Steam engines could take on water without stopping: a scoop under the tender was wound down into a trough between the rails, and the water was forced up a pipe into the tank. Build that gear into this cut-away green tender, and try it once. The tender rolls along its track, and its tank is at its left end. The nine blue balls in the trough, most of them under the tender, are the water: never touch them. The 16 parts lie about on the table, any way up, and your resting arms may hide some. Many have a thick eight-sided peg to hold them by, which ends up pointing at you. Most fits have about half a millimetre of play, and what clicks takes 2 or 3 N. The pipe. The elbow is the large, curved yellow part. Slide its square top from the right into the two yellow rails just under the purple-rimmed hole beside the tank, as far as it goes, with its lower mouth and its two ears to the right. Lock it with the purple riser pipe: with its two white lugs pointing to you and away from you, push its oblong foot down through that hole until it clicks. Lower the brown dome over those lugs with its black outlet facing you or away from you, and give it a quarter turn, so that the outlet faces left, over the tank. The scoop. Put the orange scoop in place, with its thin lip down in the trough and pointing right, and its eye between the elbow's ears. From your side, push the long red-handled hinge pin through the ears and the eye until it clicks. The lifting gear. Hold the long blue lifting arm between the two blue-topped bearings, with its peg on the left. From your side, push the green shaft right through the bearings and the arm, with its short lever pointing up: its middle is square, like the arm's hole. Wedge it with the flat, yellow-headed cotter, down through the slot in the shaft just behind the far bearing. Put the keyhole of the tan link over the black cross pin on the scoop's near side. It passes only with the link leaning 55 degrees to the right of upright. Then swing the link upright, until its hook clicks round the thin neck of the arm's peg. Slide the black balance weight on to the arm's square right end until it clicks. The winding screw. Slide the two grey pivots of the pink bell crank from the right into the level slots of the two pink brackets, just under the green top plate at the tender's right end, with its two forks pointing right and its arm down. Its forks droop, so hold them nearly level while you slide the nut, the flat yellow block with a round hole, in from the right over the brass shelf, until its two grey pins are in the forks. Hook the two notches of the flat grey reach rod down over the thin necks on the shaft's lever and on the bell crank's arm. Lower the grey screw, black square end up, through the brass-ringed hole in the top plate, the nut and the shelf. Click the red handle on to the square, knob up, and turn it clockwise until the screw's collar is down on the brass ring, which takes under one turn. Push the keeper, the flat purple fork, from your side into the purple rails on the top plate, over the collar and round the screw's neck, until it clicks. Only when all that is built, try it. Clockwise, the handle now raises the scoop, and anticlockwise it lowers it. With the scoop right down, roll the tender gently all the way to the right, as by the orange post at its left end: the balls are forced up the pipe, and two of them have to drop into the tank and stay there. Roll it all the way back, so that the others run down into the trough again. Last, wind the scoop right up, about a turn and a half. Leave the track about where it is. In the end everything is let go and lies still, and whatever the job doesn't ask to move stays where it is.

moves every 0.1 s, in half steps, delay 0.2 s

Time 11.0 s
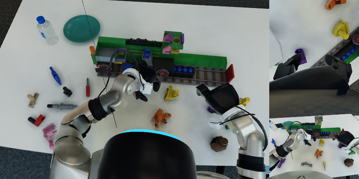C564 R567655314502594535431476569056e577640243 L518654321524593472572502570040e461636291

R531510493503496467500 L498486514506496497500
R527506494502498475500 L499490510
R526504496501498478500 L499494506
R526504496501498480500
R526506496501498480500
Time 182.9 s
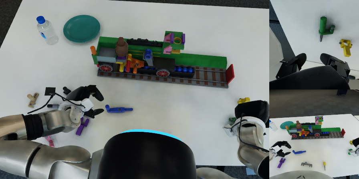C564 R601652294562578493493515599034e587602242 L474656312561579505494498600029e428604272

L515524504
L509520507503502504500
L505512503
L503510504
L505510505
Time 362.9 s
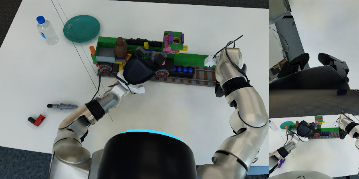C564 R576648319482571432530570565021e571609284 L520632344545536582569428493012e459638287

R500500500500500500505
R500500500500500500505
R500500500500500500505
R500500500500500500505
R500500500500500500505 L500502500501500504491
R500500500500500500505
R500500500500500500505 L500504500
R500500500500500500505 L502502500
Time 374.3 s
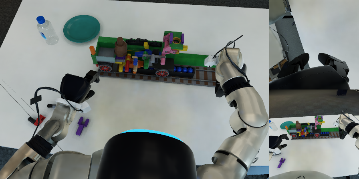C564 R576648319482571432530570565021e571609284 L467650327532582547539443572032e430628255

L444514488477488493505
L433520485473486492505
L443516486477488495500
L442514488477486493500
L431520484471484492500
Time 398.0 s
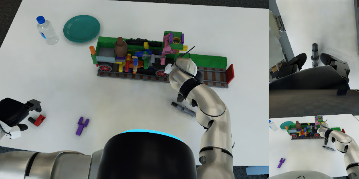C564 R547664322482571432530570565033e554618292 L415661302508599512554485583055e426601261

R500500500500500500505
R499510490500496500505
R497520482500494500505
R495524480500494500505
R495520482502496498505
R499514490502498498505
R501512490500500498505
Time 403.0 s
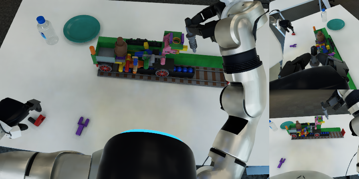C564 R542596345419556516531519593015e560592288 L415661302508599513554485583055e426601261

R485484533535512529490
R486490528534510527490
R489492522529508522490
R490492516525506517490
R493486509520504509490
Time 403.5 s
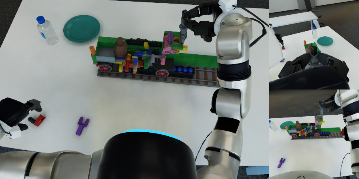C564 R540598352412533534539508592015e560603291 L415661302508599513554485583055e426601261

R495488505515502504490
R494494501512500502490
R492500501510498501490
R492500499510498501490e506512497
R492498501508498501490
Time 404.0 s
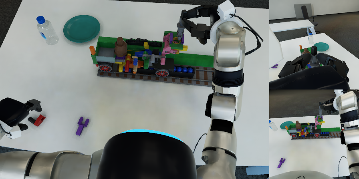C564 R540600354412526539542504591015e559609291 L415661302508599513554485583055e426601261

R486494498506494501490
R486490498506494499490
R487488496506496499490
R489488496506496499490
R489488496504496499490
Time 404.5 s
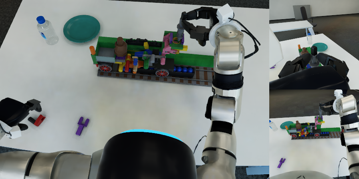C564 R541602354412525541543503590015e560611291 L415661302508599513554485583055e426601261

R490488497
R492490497
R494492499
R496494499
R496494499
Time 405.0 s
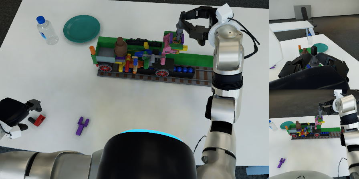C564 R540601354412524540542502591015e560611291 L415661302508599513554485583055e426601261

R498496500
hold
hold
hold
hold
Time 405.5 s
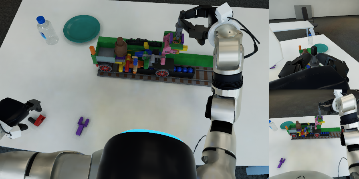C564 R539600354412524540542501591015e560611291 L415661302508599513554485583055e426601261

hold
R504508499503498506490
R506514499503496510490
R504512497503496510490
R502510498503498506490
R500512500
R502514500
R502514500
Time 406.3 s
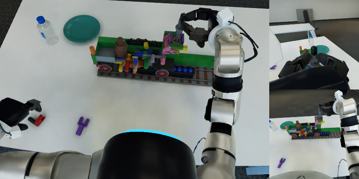C564 R540603354410520538539502592015e560614290 L415661302508599513554485583055e426601261

R502512500
R502510502
R502508502
R502508500
R504508499
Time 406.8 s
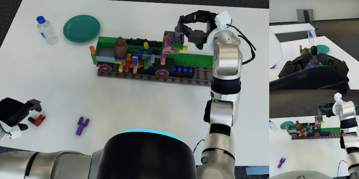C564 R540604354410520538539501592015e560616290 L415661302508599513554485583055e426601261

R504506499
R504504499
R504504499
hold
hold
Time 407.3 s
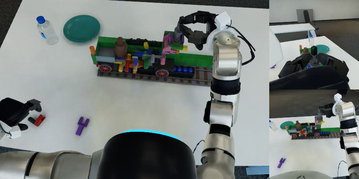C564 R540605354410520538539501592015e560617290 L415661302508599513554485583055e426601261

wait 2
R502502500
R502506502498498500490
R502508502
R500508500
R498508500
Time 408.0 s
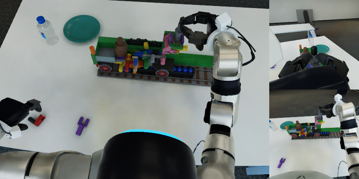C564 R541606354410519539540502592015e561617290 L415661302508599513554485583055e426601261

R496506501
R496504501
R496504501
R496504499
R496504499
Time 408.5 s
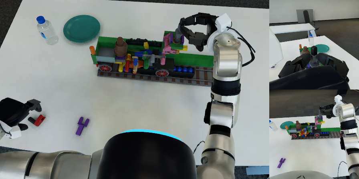C564 R541607354410519538539502592015e561617289 L415661302508599513554485583055e426601261

R496504501
R498502500
hold
hold
hold
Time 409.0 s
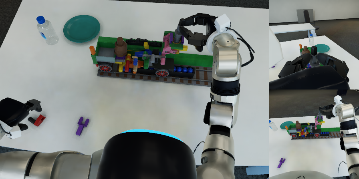C564 R540607354410520538539502592015e561618289 L415661302508599513554485583055e426601261

R500506500
R500512500
R500514500
R498512500
R498512500
R500510500
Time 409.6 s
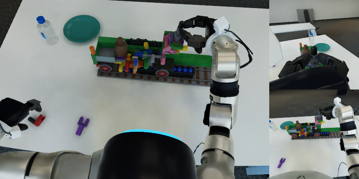C564 R540610354409520538539503592015e561620289 L415661302508599513554485583055e426601261

R500508500
R498510500
R498510500
R498506500
R498504500
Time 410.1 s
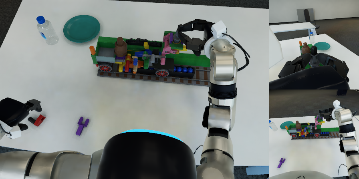C564 R540613354409520537539503592015e561622288 L415661302508599513554485583055e426601261

R498504500
R500506500
R500504500
R500506500
R500508500
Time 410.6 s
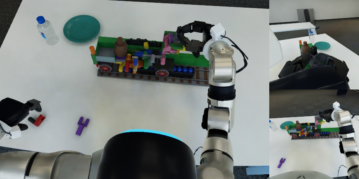C564 R540615354409519537539502592015e561623288 L415661302508599513554485583055e426601261

R500510500
R498512500
R498514498
R500500500
R500500500500500500490
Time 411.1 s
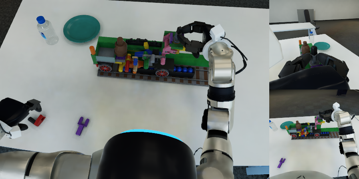C564 R540615354409519538539501592015e561624287 L415661302508599513554485583056e426601261

hold
hold
hold
R500504498
R500508498
R500510498
